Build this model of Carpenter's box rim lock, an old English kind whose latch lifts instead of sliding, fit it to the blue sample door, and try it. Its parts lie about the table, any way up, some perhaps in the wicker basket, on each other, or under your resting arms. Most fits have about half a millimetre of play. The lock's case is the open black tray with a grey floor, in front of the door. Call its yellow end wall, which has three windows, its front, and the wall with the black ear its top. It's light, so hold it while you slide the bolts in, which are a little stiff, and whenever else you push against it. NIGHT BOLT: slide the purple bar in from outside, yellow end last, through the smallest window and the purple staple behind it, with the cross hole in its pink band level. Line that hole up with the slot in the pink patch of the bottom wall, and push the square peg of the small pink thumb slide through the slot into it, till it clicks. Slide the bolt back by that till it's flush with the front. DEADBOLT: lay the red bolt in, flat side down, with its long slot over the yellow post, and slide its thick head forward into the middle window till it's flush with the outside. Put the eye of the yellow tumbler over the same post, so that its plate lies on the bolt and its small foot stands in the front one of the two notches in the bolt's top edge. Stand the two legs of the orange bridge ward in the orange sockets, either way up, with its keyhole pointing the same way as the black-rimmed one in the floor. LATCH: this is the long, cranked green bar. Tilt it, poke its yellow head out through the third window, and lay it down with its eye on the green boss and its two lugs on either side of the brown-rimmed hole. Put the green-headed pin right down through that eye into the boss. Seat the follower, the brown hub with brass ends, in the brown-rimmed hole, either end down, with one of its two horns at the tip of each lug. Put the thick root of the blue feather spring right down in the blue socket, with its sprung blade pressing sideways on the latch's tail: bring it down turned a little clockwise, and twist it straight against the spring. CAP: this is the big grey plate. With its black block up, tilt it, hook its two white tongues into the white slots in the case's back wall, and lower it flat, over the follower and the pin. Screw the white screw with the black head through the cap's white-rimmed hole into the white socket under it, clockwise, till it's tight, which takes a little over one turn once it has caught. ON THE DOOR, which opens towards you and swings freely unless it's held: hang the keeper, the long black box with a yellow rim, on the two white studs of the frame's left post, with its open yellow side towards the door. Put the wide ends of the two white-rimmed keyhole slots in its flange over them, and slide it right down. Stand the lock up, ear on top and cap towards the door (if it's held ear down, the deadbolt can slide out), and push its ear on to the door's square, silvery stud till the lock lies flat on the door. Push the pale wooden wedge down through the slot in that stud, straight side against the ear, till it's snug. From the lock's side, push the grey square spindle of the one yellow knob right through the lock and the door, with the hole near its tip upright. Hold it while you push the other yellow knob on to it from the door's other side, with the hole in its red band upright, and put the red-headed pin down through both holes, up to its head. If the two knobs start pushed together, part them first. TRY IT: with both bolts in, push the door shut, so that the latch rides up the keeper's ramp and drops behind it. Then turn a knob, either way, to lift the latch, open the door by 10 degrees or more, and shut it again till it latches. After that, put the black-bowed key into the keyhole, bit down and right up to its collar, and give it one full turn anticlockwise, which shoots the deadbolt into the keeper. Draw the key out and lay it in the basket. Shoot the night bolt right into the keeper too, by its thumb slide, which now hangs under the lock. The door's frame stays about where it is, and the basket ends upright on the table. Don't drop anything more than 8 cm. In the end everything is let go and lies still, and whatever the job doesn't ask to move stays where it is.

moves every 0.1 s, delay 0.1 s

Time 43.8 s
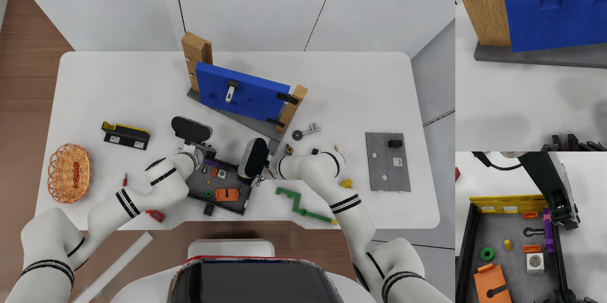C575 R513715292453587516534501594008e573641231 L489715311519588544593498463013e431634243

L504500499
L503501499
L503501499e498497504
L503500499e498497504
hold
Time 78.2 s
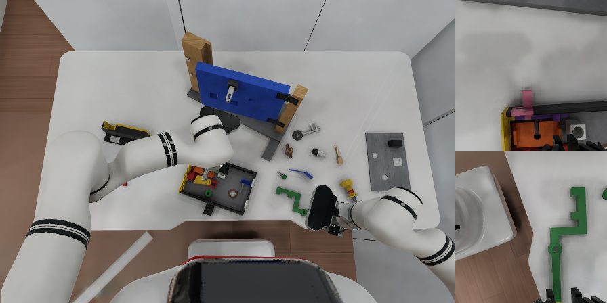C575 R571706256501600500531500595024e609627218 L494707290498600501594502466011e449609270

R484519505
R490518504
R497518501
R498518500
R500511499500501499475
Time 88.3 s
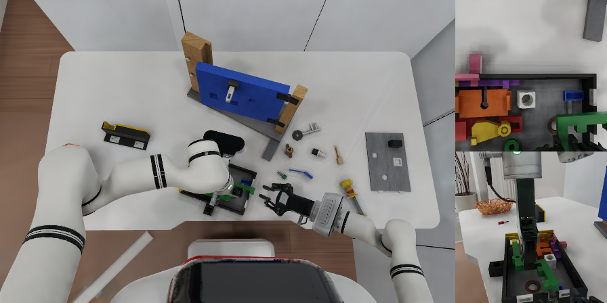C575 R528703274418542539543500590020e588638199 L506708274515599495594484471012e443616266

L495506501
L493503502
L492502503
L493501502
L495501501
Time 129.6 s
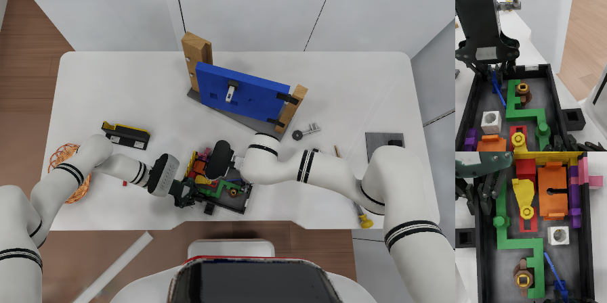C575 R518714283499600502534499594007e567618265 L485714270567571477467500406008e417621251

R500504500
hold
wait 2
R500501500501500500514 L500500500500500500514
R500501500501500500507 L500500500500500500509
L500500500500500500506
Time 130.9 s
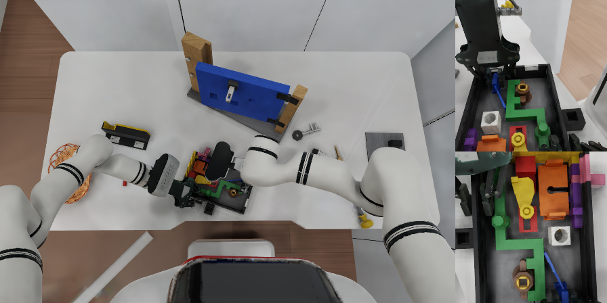C575 R518715283499600502534498594014e568618265 L484714270567571477467500406017e417621251

R505474503501501500534 L476477508
R510481504501502500534 L475478507500498500500
R520490505502505501522 L468481506500491498500
R528496506503508501505 L461483504499485497500
R546499508504513502500 L459488501498483498500
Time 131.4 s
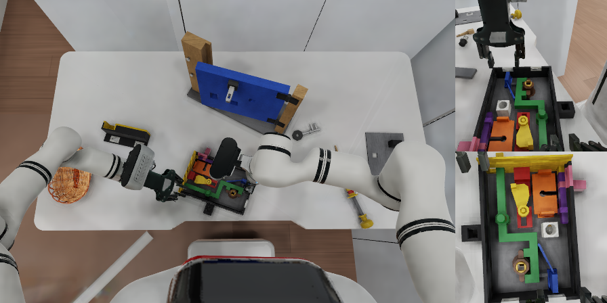C575 R522706283497600504538497592047e576615265 L471703274570569482474501403017e407615248

R557500509505517504500 L465489501499485497500
R568502510506519503500 L480494500500491498500
R569502510507519503500e561504455 L494498499499497500500
R569501510507520504500e555502447 L502498500
R571503506506520504500 Le502504498
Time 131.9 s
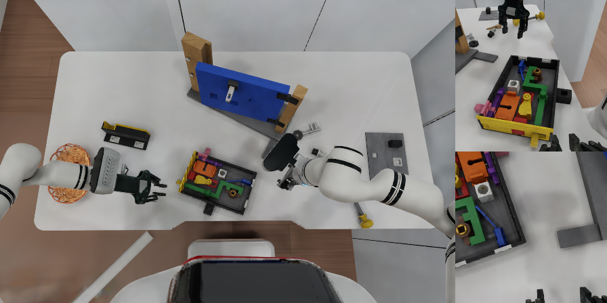C575 R550705286492598517564492577048e603616250 L460700275574567493491500400017e399612239

R570503506505519504500 Le501504497
R570502507506519504500 L501500498
R569501506506520504500e524491447
R569502504505520504500e516493450
R567504502505520504500
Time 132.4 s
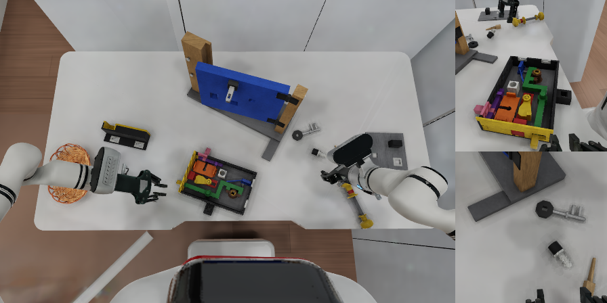C575 R583705290492594532586491550048e620612224 L460700275574567493491500400017e399613238

R566503503505520504500
R566501505506519505500
R566500505506519505500
R565499505506520505500e499500482
R562499507506519505500e496506487
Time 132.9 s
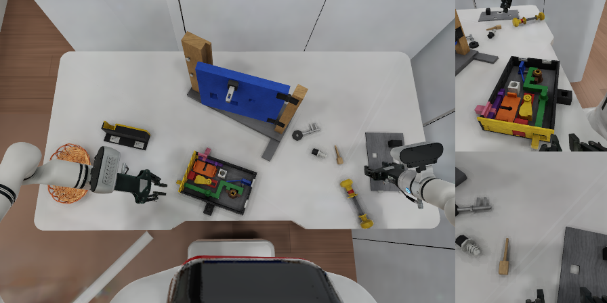C575 R617706292497590544598495517048e623607209 L460700275574567493491500400017e399613238

R547503503505516505500
R535502503504513504500
R517499503502507503500
R504499501
R499499502
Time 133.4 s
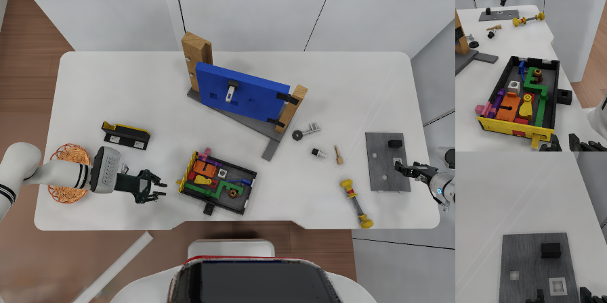C575 R636706293502587550600500496048e622609207 L460700275574567493491500400017e399613238

hold
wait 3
R500503516
R500506532
R495506538
R494507534
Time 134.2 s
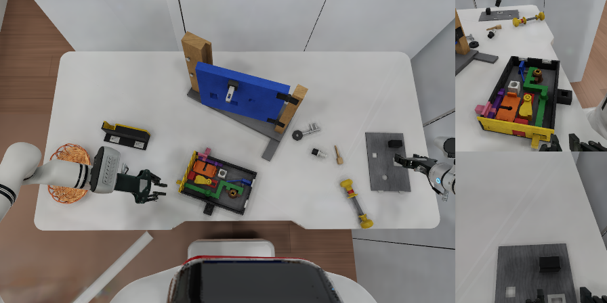C575 R638708301503587550600500496048e621611214 L460700275574567493491500400017e399613238

R495511524
R495513518
R496515513
R496515512
R495509507500500500460
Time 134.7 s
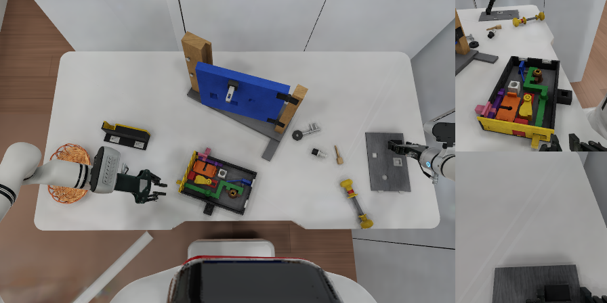C575 R638714311502587550600499496048e616616226 L460700275574567493491500400017e399613238

R495503503500500500460
R499500501500500500466
R500500500500500500469
R500501500500500500469
R500501500500500500469
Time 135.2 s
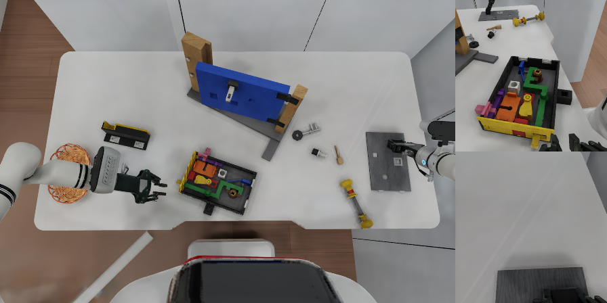C575 R637715312502587550600500496032e615617228 L460700275574567493491500400017e399613238

hold
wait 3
R499488499
R498476499
R495477499500498498490
R491485496500497498490
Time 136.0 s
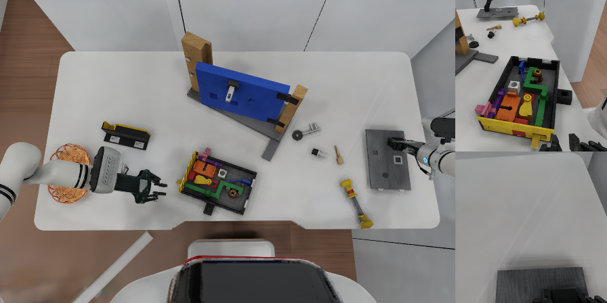C575 R634710313501587550600501495032e617615226 L460700275574567493491500400017e399613238

R471489493499495499490
R458489491499495499490
R447489490499493498490
R444489488499493498490e496510489
R440489489499492498490e490518492
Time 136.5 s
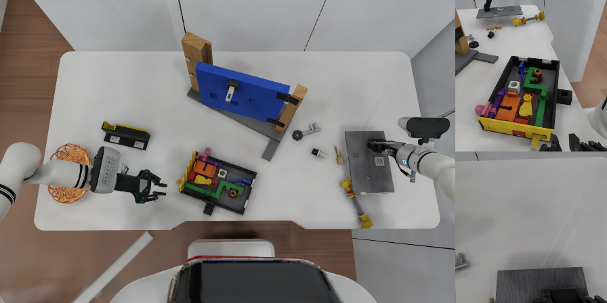C575 R612704310498587549600501503032e620612221 L460700275574567493491500400017e399613238

R438492488498493499490
R437491488498493499490
R436490490499493499490
R434489491500492500490e476526510
R434489491500492500490e471528513
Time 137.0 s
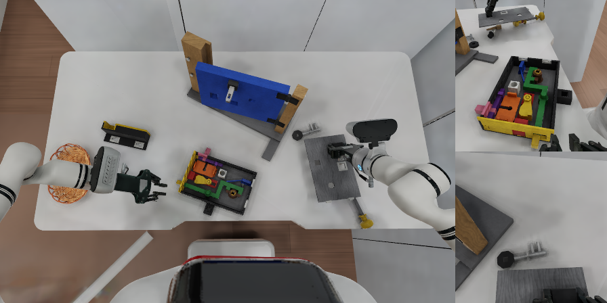C575 R580699305493589546599500515032e614621222 L460700275574567493491500400017e399613238

R432491490500489501490
R431493490501484502490
R433494491502480503490
R433495491503477503490e478512511
R431495491504476504490e477512511
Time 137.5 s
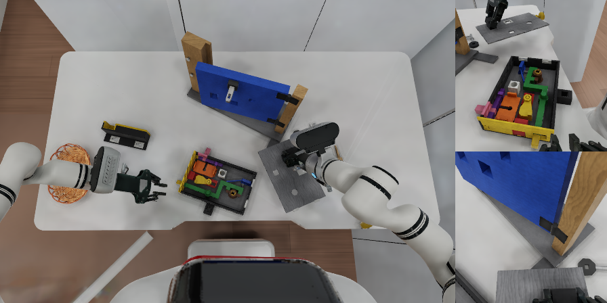C575 R545696301479588544591501542032e602629230 L460700275574567493491500400017e399613238

R430497489503477504490
R432496490503476504490
R432495491503475504490
R432496490503476504490e470503523
R431495489503476504490e466502523
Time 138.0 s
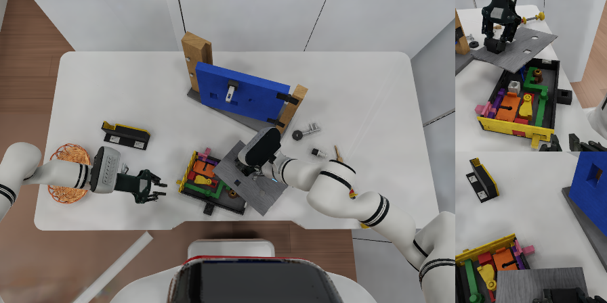C575 R511695297457584534563501577032e592632241 L460700275574567493491500400016e399613238

R438495489502479504490
R446495491502482503490
R465500493502488502490
R478504495501492502490
R492515497500497500490
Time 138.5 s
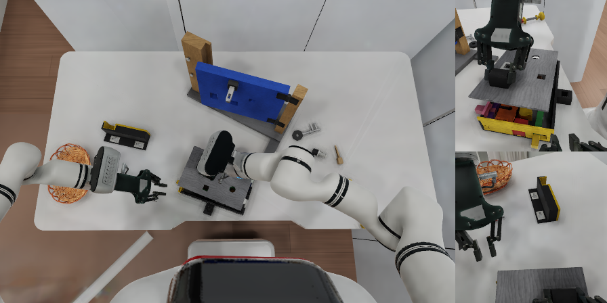C575 R486695294444580522536499593032e579631250 L460700275574567493491500400016e399613238

R497521498
R500513498e501499501
R500503500e503497504
R500498503
R501499502
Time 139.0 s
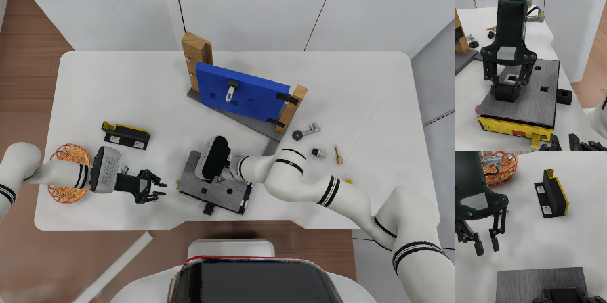C575 R484701292444580521535500594032e578631250 L460700275574567493491500400016e399613238

R502500501
R502500501
hold
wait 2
R500502500
R501505500
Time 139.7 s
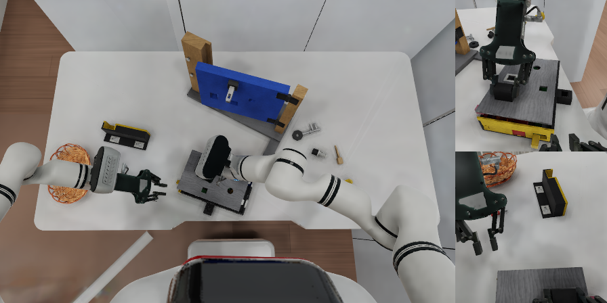C575 R484701293444580521535499594032e578631251 L460700275574567493491500400016e399613238

R501506499
R501506498
R500506498e502495505
R500507498e502494507
R501503502
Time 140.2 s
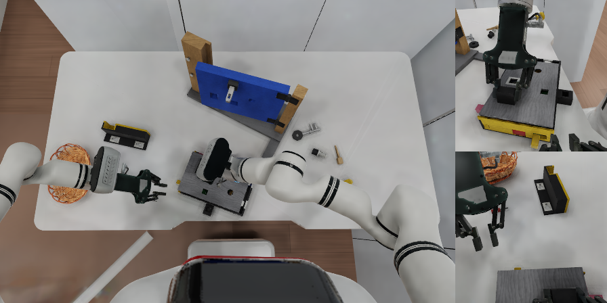C575 R484703292444580521535500594032e578631251 L460700275574567493491500400016e399613238

R501501502
hold
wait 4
R503500499
R505500498
R505501498499500500490
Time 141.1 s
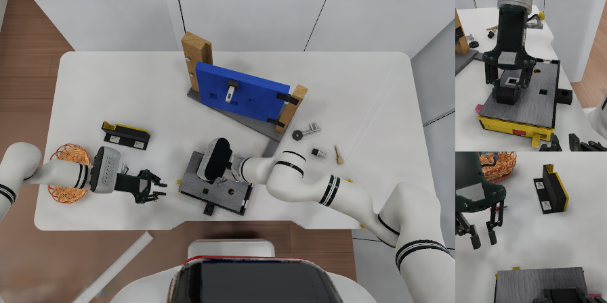C575 R485704292444580521535499594032e579630252 L460700275574567493491500400016e399613238

R505501498
R503501498
hold
hold
hold
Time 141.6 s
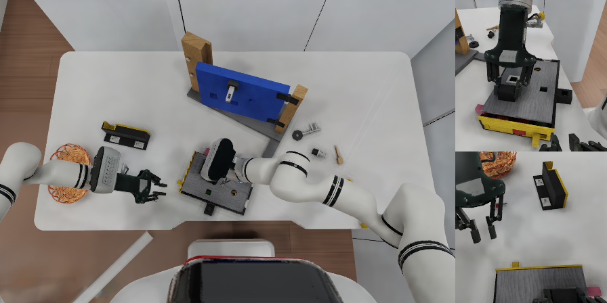C575 R487704292444580521535500594032e580630251 L460700275574567493491500400016e399613238

hold
R500502499499500498490
R500504500499500497490
R499506500499500496490
R499506500499500496490
R499503500
R499503500499500497490e495493509
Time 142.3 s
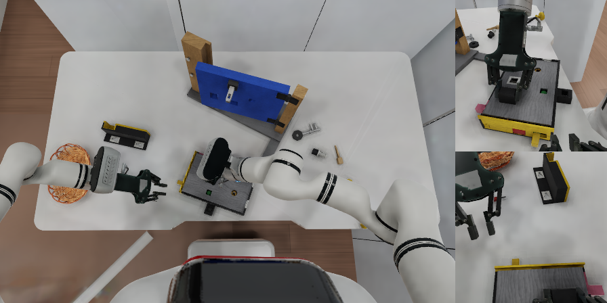C575 R487706292448583519535500594032e577629253 L460700275574567493491500400016e399613238

R499505500498500496490e492492511
R499504501499499497490
R499505500499499497490
R499503500
hold
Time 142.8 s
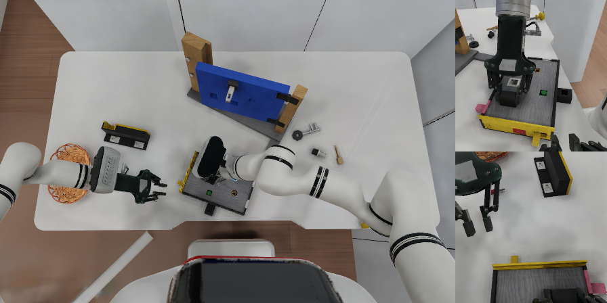C575 R487708292453586517534500594032e574627257 L460700275574567493491500400016e399613238

hold
hold
R500501500500501500517
R500501500500501500517
R500500499500500500514
hold
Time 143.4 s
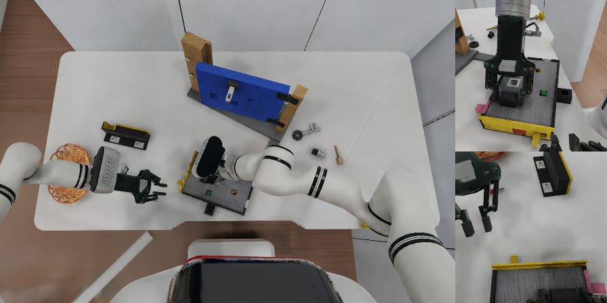C575 R487709292453587517534500594046e574627257 L460700275574567493491500400016e399613238

hold
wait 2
R507489498
R513478497
R521481501500500499484
R525489503500501498484
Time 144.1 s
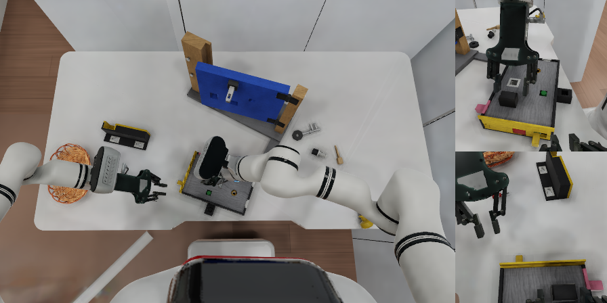C575 R489703290452586517534501594044e578625257 L460700275574567493491500400016e399613238

R536496505500502498490
R545499507500501498500
R558502510499502497500
R563501510499503497500e541491482
R568501510499504497500e541491478
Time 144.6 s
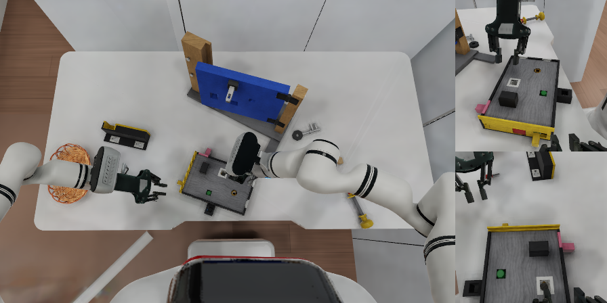C575 R510701292455588516534500594032e594621254 L460700275574567493491500400016e399613238

R568503507498503497500
R568502508499503497500
R567501510499504497500
R568501508498504496500
R567500509499503497500e520489480
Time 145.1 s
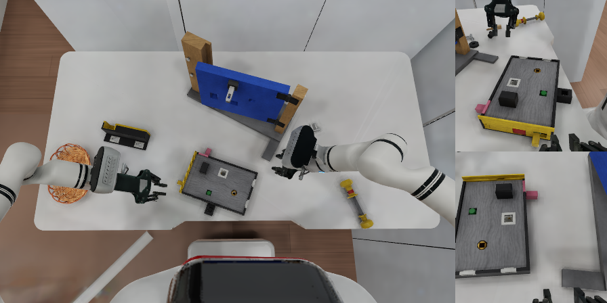C575 R543701294460590516536500593032e611614243 L460700275574567493491500400016e399613238

R567500508499503497500e516493480
R567503503497504497500
R564502504498503497500
R563500507498504497500
R551500505498503498500
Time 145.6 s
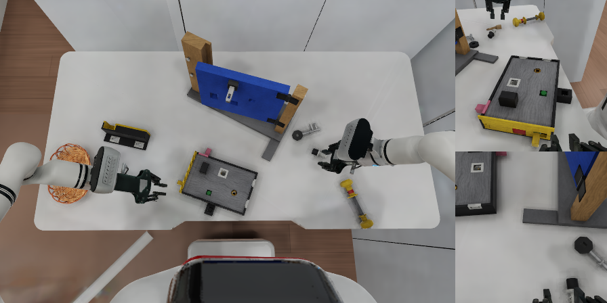C575 R576702297465592516539499592032e618609236 L460700275574567493491500400016e399613238

R539499505
R518499503
R506499502
R499498501
hold
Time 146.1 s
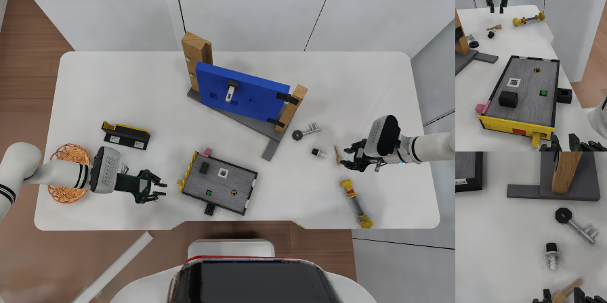C575 R590702298466593515541500591032e619607236 L460700275574567493491500400016e399613238

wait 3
R490509505500501499500
R479518509501502500500
R474522509
R478522507
R483519505500501500500
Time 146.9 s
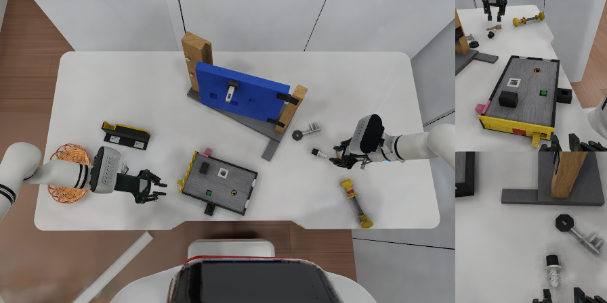C575 R583708302467593517543499590032e615611239 L460700275574567493491500400016e399613238

R488517504
R492517502
R492517502
R494510500500499500468
R496504499500499500468
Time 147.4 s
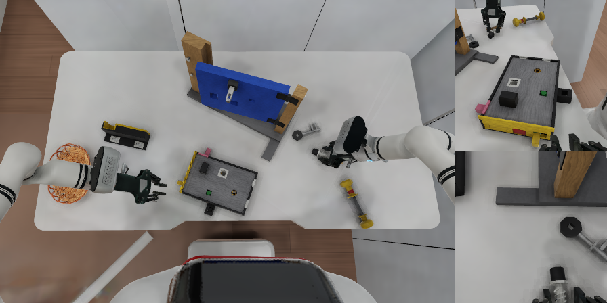C575 R579716304467593517543499590025e610616242 L460700275574567493491500400016e399613238

R499501500500500500482
R499501500500500500487
R499501499500500500487
R499501499500500500487
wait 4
R499489499 L513489504500499501516
R498476499 L527478509500498502516
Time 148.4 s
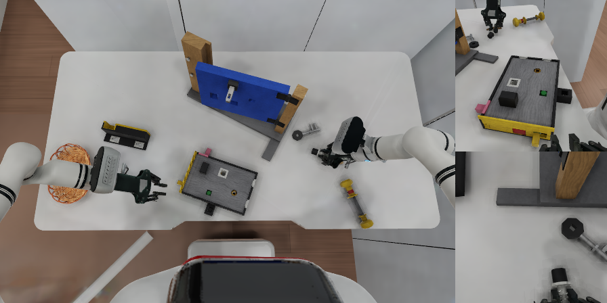C575 R577716304467593517543499590013e610616242 L462699275574567493491500400019e399612239

R494475499501498503490 L535468514502499502510
R490481497502497506490 L537465516502498504500
R472481491502495513490 L541461518502498504500
R458478488503493518490 L541462518502499504500
R447475485503492521490 L541462518503499504500e509480528
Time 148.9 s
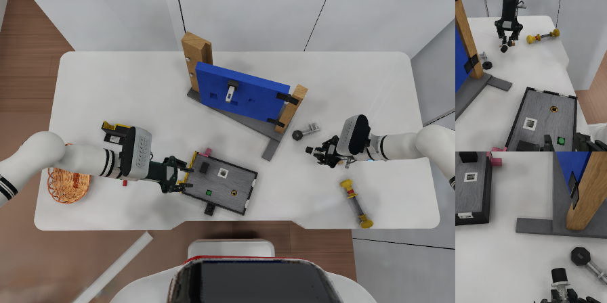C575 R568704302453587518537501593013e613614238 L482682281571571497497498400032e397602244

R443474483503492523490 L542462518503500504500e513481529
R441473483503492524490 L534469514503501503500
R442474483502491524490 L527475511503501502500
R441472483502491524490e475525500 L513489505
R439470484503491524490e471525503 L504496502
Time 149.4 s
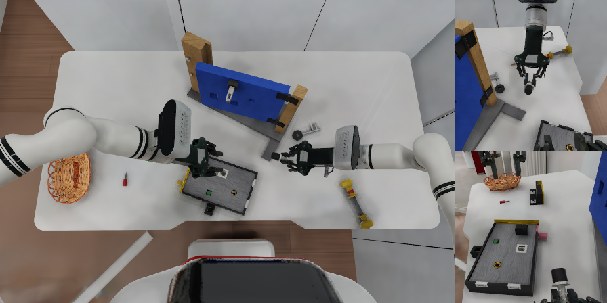C575 R539691295421559513519504598013e607623235 L500666288567574500500500400032e402593256

R439472482503490524490
R440471484503491523490
R450474488503493519490
R461480490502494515490
R480489496500497508490
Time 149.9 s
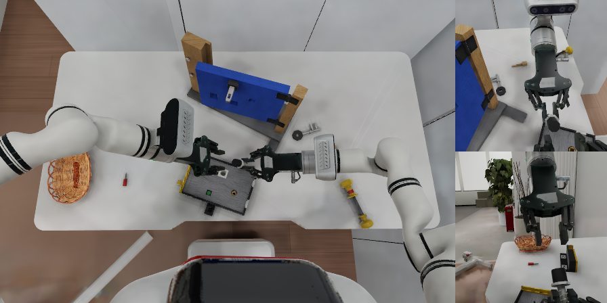C575 R512678288403526503503500600013e593632239 L500666288567574500499501400032e403592257

R493494499500499503490
R500498501
hold
R500498501
R500498501
hold
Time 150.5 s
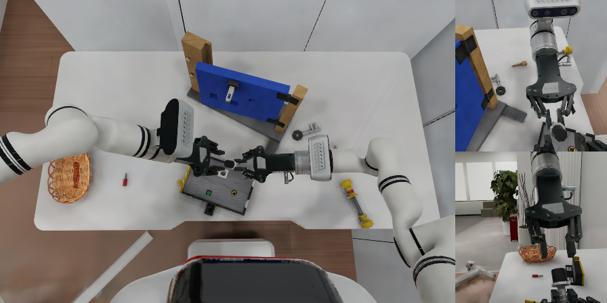C575 R508677287402521501501499600013e590632241 L500666288567574500499501400032e403592257

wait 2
L507508499501498499500
L513515498501496498500
L514515498
L512511501
L507506502501500500468
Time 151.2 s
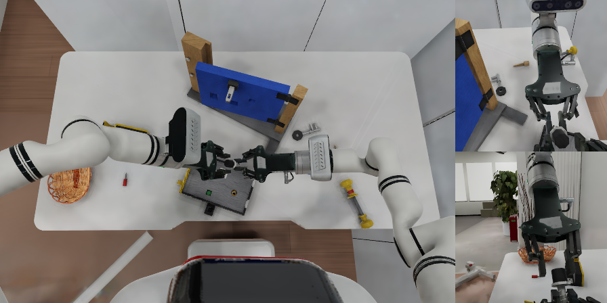C575 R508676287402521501501499600013e590632241 L504671287568573503502501400032e404595257

L503501501501500500468
L501499501500500500482
L501499500500500499484
L501499500500500499484
L501500500500500500484
